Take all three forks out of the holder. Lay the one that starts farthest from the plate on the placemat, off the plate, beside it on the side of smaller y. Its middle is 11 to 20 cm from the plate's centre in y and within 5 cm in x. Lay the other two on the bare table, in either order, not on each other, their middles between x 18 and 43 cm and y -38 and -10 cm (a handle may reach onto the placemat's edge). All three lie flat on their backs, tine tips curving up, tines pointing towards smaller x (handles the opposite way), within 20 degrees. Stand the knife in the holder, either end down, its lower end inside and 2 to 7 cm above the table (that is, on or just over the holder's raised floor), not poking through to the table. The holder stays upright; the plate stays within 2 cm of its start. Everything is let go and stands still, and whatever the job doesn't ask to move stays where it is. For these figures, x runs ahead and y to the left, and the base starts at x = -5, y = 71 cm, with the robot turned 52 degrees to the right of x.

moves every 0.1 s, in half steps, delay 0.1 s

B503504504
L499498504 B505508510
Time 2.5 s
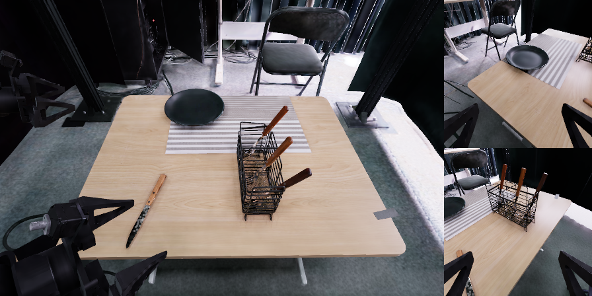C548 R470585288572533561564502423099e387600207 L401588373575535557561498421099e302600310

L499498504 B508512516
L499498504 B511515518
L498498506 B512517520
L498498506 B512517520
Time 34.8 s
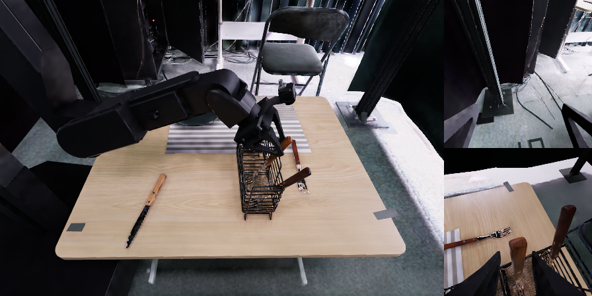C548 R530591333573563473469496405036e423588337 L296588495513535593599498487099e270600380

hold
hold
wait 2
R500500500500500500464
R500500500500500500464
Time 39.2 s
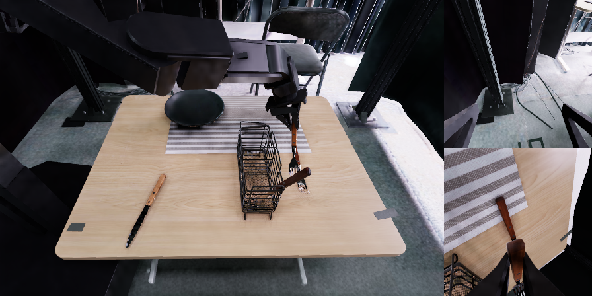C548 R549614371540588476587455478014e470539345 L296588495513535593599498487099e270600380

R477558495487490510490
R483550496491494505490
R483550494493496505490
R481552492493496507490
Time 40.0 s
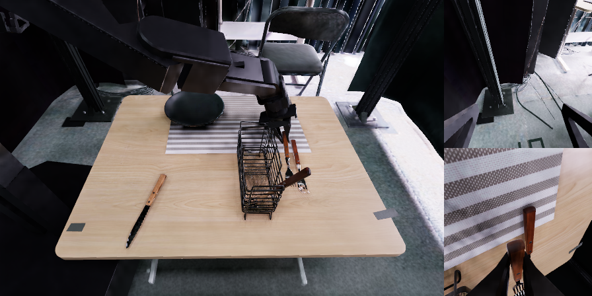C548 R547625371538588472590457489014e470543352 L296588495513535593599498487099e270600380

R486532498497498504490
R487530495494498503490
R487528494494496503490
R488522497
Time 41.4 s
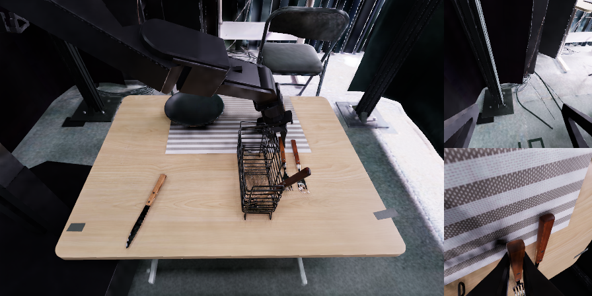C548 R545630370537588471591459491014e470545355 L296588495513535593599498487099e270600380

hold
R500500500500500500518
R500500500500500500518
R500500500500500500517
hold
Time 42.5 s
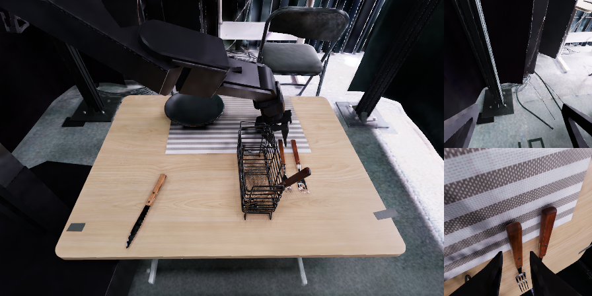C548 R542625368535588468590459485031e469544349 L295588495513535593599498487099e270600380

R496390531523518477500
R494396533527518477500
R488416520525520477500
R489422511524522479500
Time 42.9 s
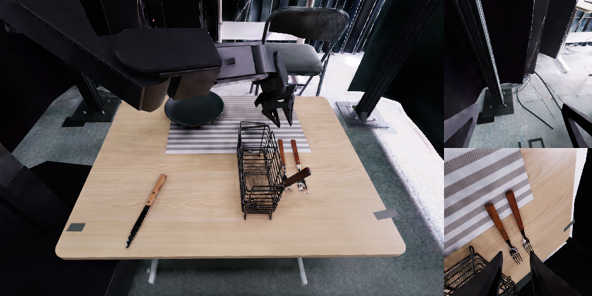C548 R543605371544586473578449463031e464544335 L295588495513535593599498487099e270600380

R489420509524522479500
R491422495523522477500
R488430481523522475500
R485442456521526477500e462512448
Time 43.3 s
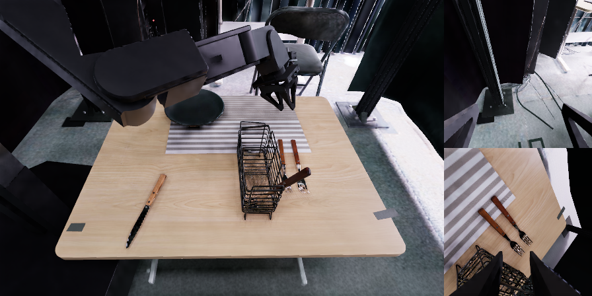C548 R541591370551583478561446442031e458548327 L295588495513535593599498487099e270600380

R483450446521526477500e459510446
R484456435516522480500
R484464433516520480500
R487474441512516484500
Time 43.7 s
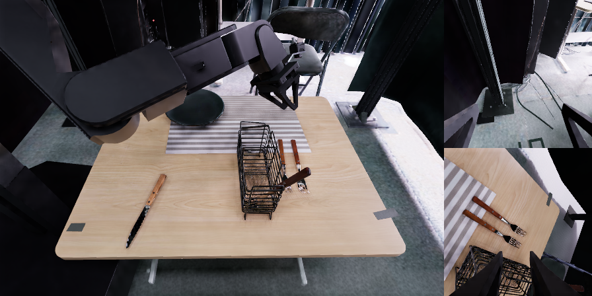C548 R539585358558579479541449425031e450552319 L295588495513535593599498487099e270600380

R487474439512516484500
R490470435514520482500e459506463
R489472439512518484500e463500464
R484480437512518484500
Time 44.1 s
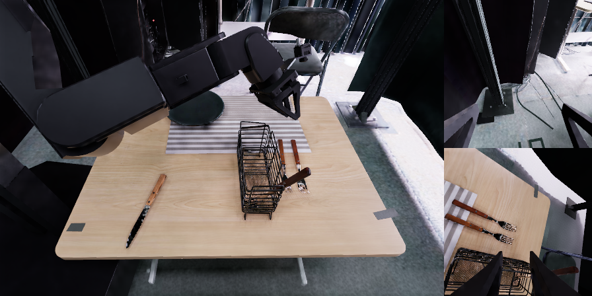C548 R537582346562575477526453416031e442556313 L295588495513535593599498487099e270600380

R484480435518522480500
R480488432521528477500
R481496438521530477500
R481504458523528477500
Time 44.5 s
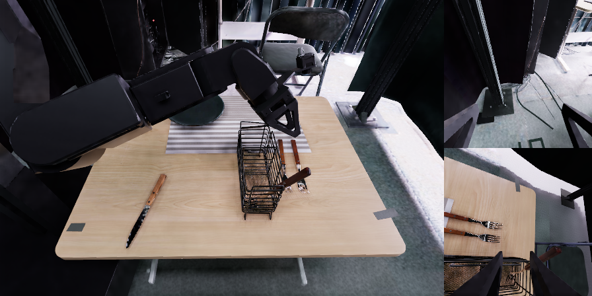C548 R533581332567569474503462408031e433562310 L296588495513535593599498487099e270600380

R482506466523526477500
R488502483514514484500
R490502483512514486500
R494498481514516482500
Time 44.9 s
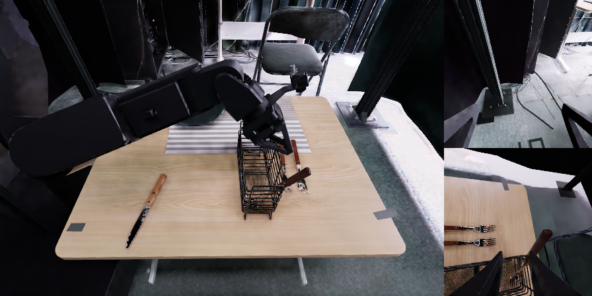C548 R531583326571564471486472405031e427570313 L296588495513535593599498487099e270600380

R490504481516518484500
R488504485509512493500
R495496491507508491500
R497492490507508489500
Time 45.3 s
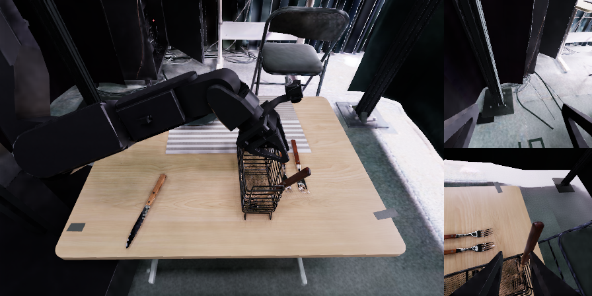C548 R530585324572562469476480405031e424574315 L296588495513535593599498487099e270600380

R493500489509510491500
R492500487509510491500
R492498487509510491500
R492498487509510491500
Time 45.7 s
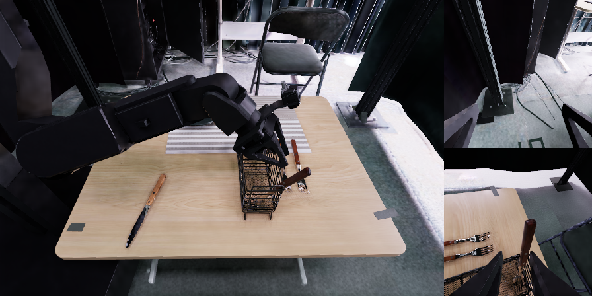C548 R529586321573560467469486406031e422576317 L296588495513535593599498487099e270600380

R495498491507508493500
R498494496503504496500
R500492500
R500492498
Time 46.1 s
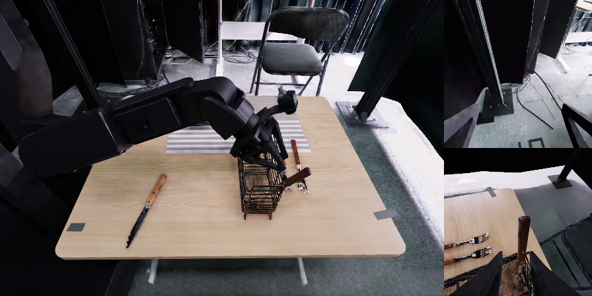C548 R528587320573559466466489407031e421578318 L296588495513535593599498487099e270600380

R500492498
R500492498
R500494500
R500494502
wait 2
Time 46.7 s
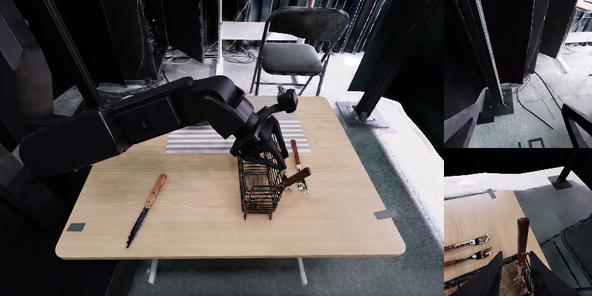C548 R528586320574559466466489407031e421578319 L296588495513535593599498487099e270600380

hold
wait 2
R513512490500500500506
R524520483500498500506
R526530481
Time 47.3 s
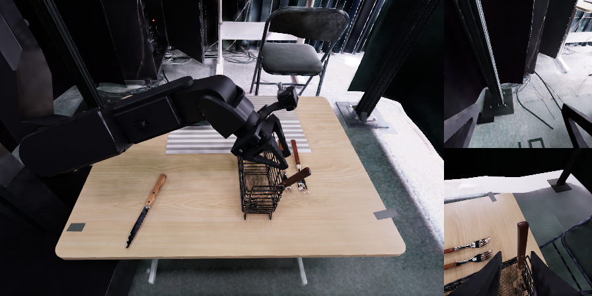C548 R530586319576556467467490406035e421578319 L296588495513535593599498487099e270600380

R524534479
R524522485
R521518489
R517518490
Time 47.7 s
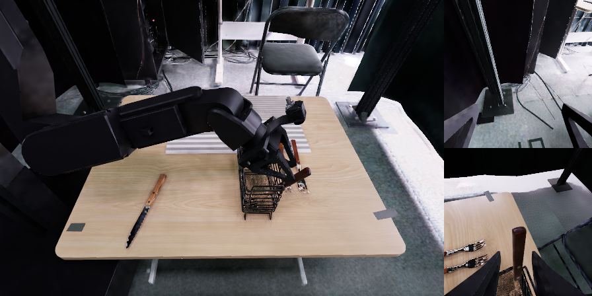C548 R533590316575557466466489407036e423577319 L296588495513535593599498487099e270600380

R515518492
R515516492
R517516492
R513514494
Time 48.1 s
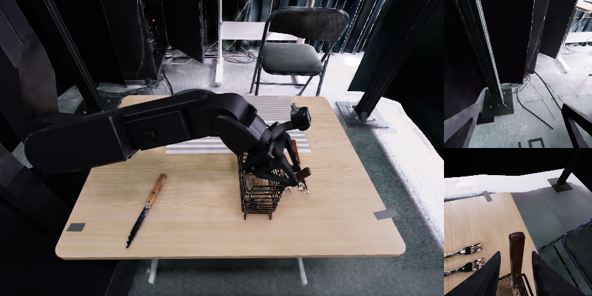C548 R535592315575557466466489406036e424577319 L296588495513535593599498487099e270600380

R510512497
R506508499
R506506501
R506506499
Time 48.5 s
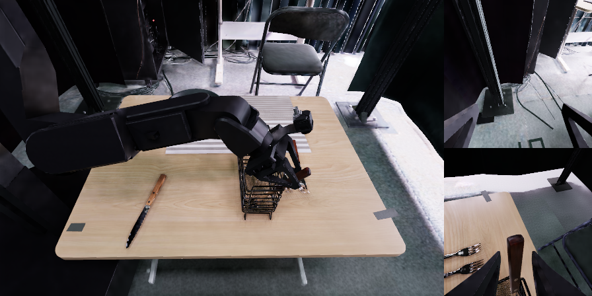C548 R535592314574557466466489407036e425576319 L296588495513535593599498487099e270600380

R506506501
R504504500
hold
hold
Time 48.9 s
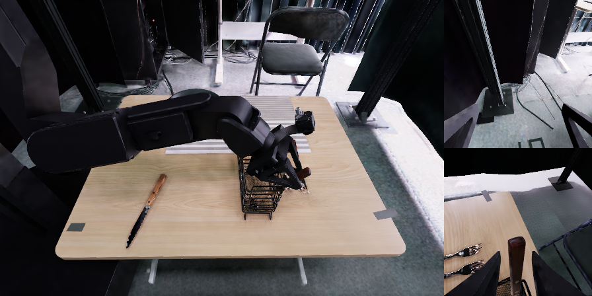C548 R536593314574558466466489407036e425576319 L296588495513535593599498487099e270600380

hold
hold
hold
R500500500502498500464
R500500500502498500464
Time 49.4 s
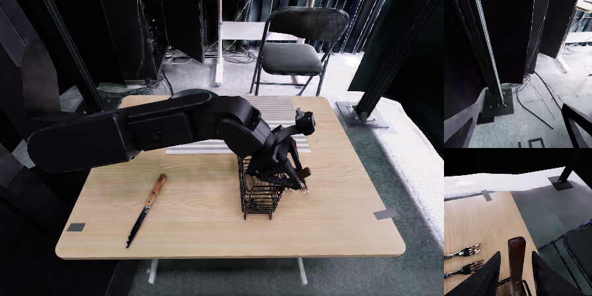C548 R536593315574559468467490406023e425576319 L296588495513535593599498487099e270600380

R500500496500502500477
R500500498498500500486
R500500500498500500486
R500500500500500500486
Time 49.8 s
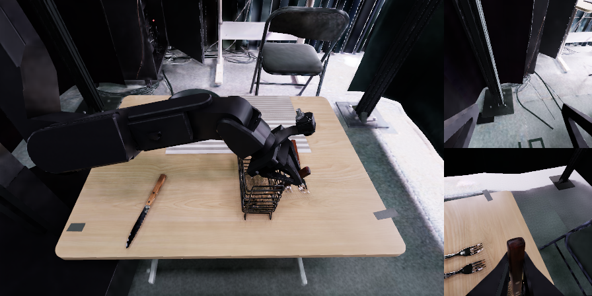C548 R536593315574559468466491406014e426575319 L296588495513535593599498487099e270600380

R511474507
R522448512
R530420517494494499490
R528410519492490499490
R520398518486486502490
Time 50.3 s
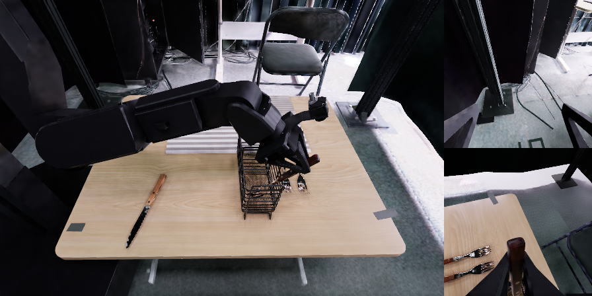C548 R540585318572562469469490405014e432571318 L296588495513535593599498487099e270600380

R521382528486482502490
R522380552482476502490
R520392570481470506490
R512434581481470508490
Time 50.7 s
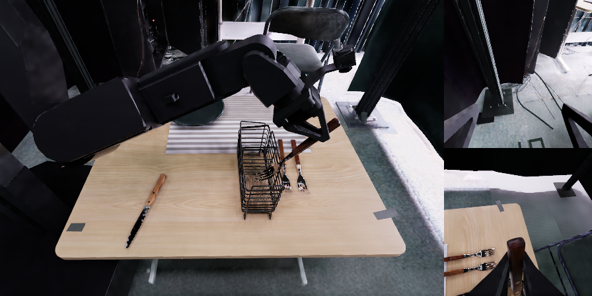C548 R544566326572564474484479403014e439561315 L296588495513535593599498487099e270600380

R507462578481474506490
R501488574483476508490
R499500575483476508490
R497506579483476508490
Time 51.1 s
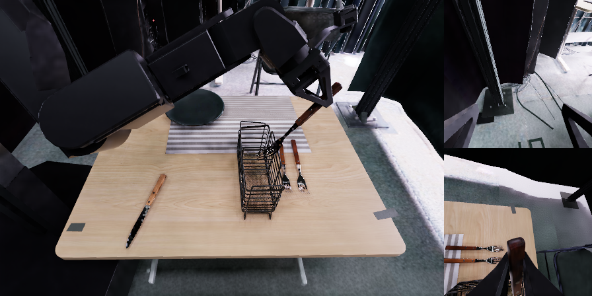C548 R545562338572566478498470405014e445555315 L296588495513535593599498487099e270600380

R496514585485474510490
R497506559491482505490e518472500
R495508559491484505490e520472502
R492514565483480508490
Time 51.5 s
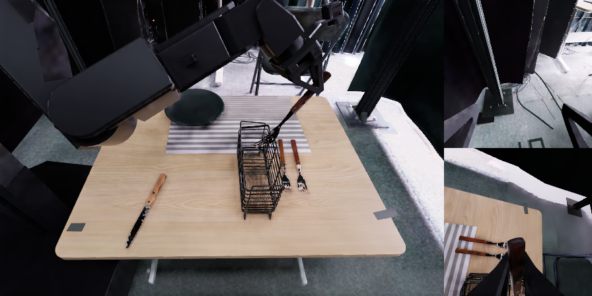C548 R545565350570569482511464407014e449551317 L296588495513535593599498487099e270600380

R490520584483476510490
R493510559491482505490
R491514559491482505490
R488520568489482509490
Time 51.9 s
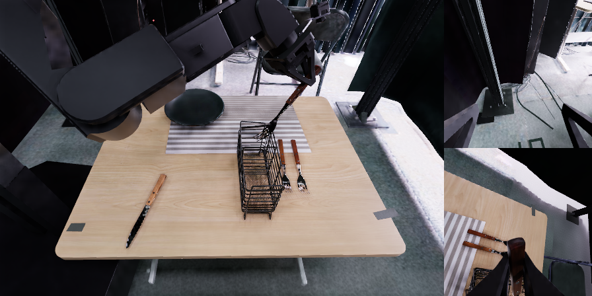C548 R545568360569571483523457412014e454547320 L296588495513535593599498487099e270600380

R486524588487476512490e535468524
R494510565495484505490e526470515
R492514553489484505490
R485528556485482510490
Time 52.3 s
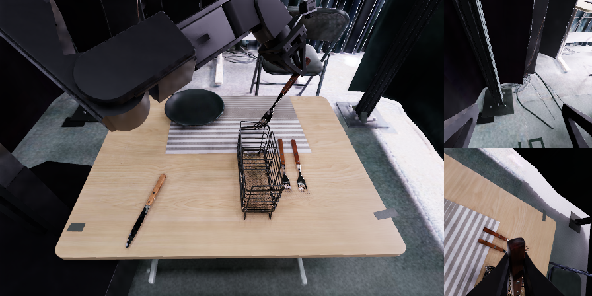C548 R544570374567574488535455418014e459543324 L295588495513535593599498487099e270600380

R482534571483478510490
R490520550491486507490
R490522550493486509490e523474523
R485530556489484511490e528466531
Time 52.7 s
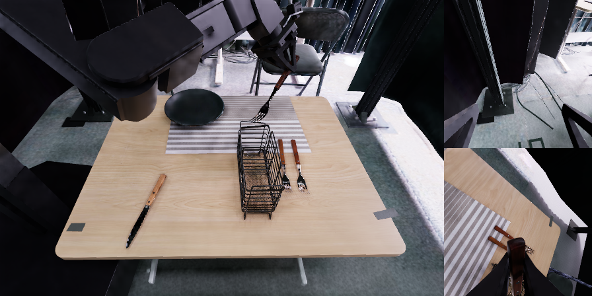C548 R541574385563577491547453425014e463539328 L295588495513535593599498487099e270600380

R484532566481478510490
R487524544489486507490
R487532540491488507490
R482542549489484509490
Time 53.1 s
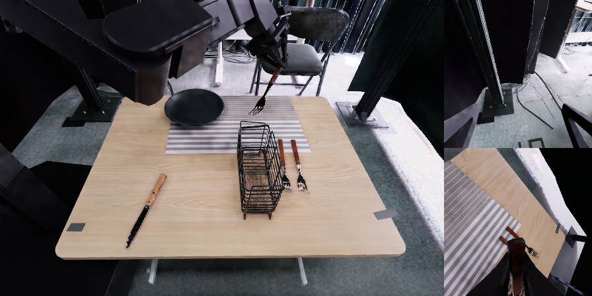C548 R538578395560579491557449435014e468533335 L295588495513535593599498487099e270600380

R477546561485480512490e528468549
R485526542491488507490e522470536
R486530534488488503490
R478550539489484509490
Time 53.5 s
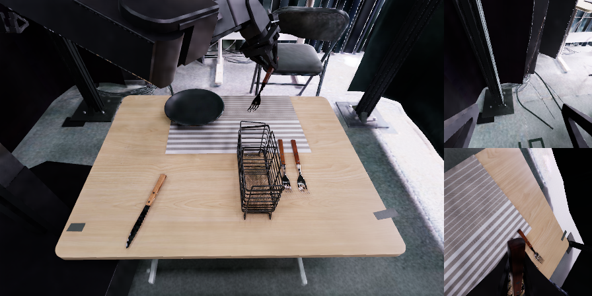C548 R535584405558581492566448446014e472530342 L295588495513535593599498487099e270600380

R471562546485482512490
R485536530491490507490
R483538528493488507490
R477554527491486509490
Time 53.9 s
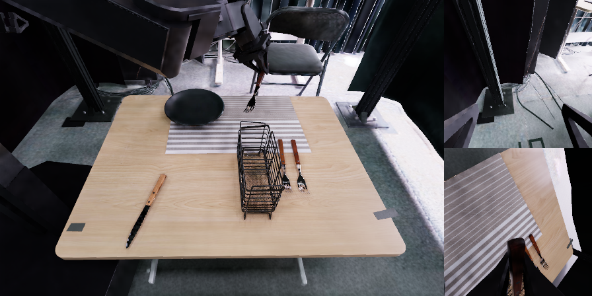C548 R531593413554584492574449457014e474530349 L295588495513535593599498488099e270600380

R468568534487484512490e505516542
R477546523493490507490e504510530
R476548519491490507490
R472560521489486509490
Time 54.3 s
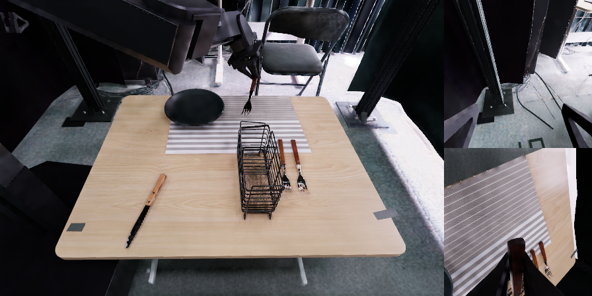C548 R527601418550586492580450467014e474533355 L295588495513535593599498487099e270600380

R468568532489484509490
R472558515493492509490
R472560515491492509490
R472562519489488507490
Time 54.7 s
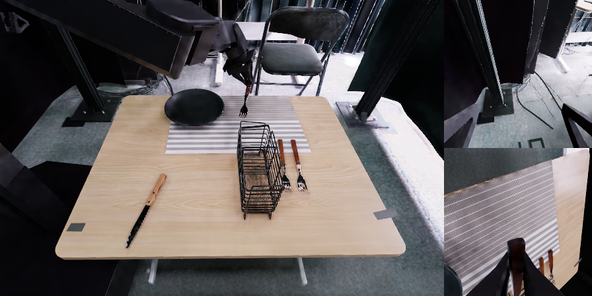C548 R522611423547588491585452478014e473538360 L295588495513535593599498487099e270600380

R469564528493488509490
R470562518493490509490
R483550508495494505490
R489540507496496502490
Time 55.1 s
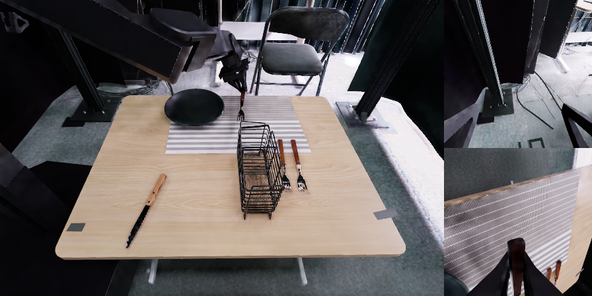C548 R519620427544589491588455486014e472544365 L296588495513535593599498487099e270600380

R487538506496496502490
R485538506
R486530504497498504490
R488526503
